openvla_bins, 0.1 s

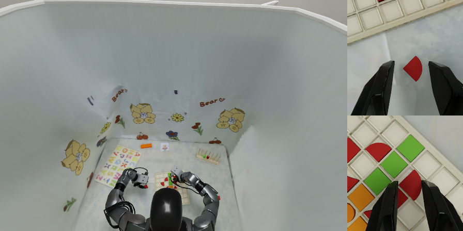R 12 440 1036, -49 35 80, 61 -52 60, 24. L -190 470 997, 53 66 53, -26 72 -64, 37. Camera 1096, 2 -66 -75

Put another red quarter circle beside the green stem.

128 129 129 128 128 128 56 128 129 129 128 128 128 117
